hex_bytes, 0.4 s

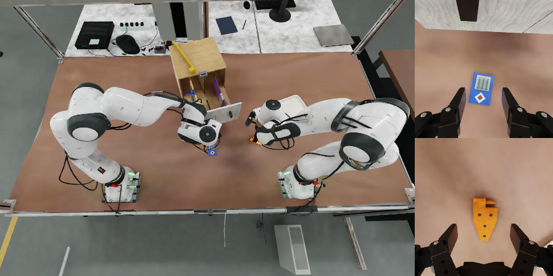R 291 1124 518, 0 100 0, 48 0 88, 78. L -6 1055 467, 2 94 35, 95 -13 28, 51. Camera 1192, -2 91 41, 100 2 0

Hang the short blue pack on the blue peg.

8008008008008008001DF74980390C8318709056BB
